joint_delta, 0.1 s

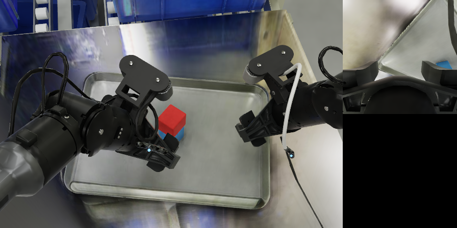R joints 24 94 -59 -2 34 2, 354 -160 82, 42 18 -89, -39 92 0, 85. L joints -35 98 -69 -7 37 13, 329 47 120, 35 -35 -87, 71 71 0, 85. Camera 8 54 710, 51 -7 -86, -14 -99 0

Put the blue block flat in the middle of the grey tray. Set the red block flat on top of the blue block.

R500500500500500500501 L502499498502502499501
